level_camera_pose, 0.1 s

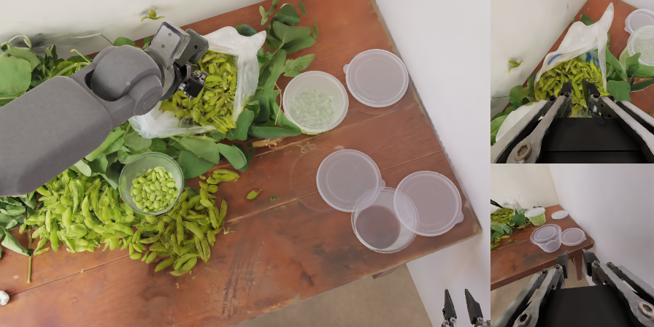R 342 1168 136, -2 49 87, 100 0 2, 31. L -80 1172 530, 29 85 44, 80 4 -60, 20. Camera 1284, 0 96 29, 100 0 0
R586792284498549587600500502031 L480793383529585544580504440020

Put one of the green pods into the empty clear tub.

R586792284498549587600500502030 L478794386533584543573506432018
